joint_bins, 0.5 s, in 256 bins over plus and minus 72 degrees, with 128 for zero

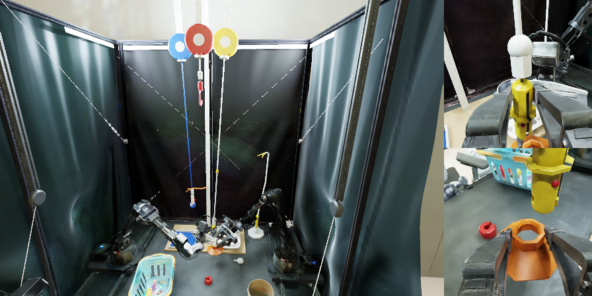R joints -38 14 43 -86 -72 34, 37 -72 133, -62 75 -24, 77 64 -2, 38. L joints -20 30 1 94 84 -120, 45 -59 237, 89 -46 3, -46 -89 -2, 20. Camera -999 -168 1026, 96 6 -28, 6 -100 1

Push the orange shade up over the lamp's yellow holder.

128 127 127 129 129 130 0 128 128 128 128 128 128 0
